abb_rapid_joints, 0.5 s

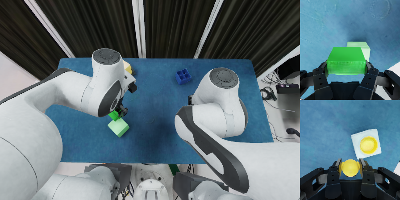R joints 7 -20 14 -162 6 141 32, 332 -137 149, -1 -3 -100, -88 -48 2, 33. L joints 0 -24 -11 -161 1 129 -19, 314 207 164, -14 12 -98, -60 -80 -1, 59. Camera 121 26 826, 36 5 -93, 12 -99 -1
T_ROB_R: MoveAbsJ [6.9,-20.4,13.9,-162.5,5.9,141.4,31.8], vmax, fine, tool0;
T_ROB_R: g_MoveTo 33.1;
T_ROB_L: MoveAbsJ [-0.1,-23.9,-11.4,-161.3,0.8,128.9,-18.9], vmax, fine, tool0;
T_ROB_L: g_MoveTo 59.5;

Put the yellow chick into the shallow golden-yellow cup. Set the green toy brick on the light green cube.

T_ROB_R: MoveAbsJ [5.8,-29.0,8.4,-169.4,6.7,140.4,23.6], vmax, fine, tool0;
T_ROB_R: g_MoveTo 0.0;
T_ROB_L: MoveAbsJ [-2.4,-30.5,-11.0,-170.2,-2.6,131.9,-18.2], vmax, fine, tool0;
T_ROB_L: g_MoveTo 19.5;
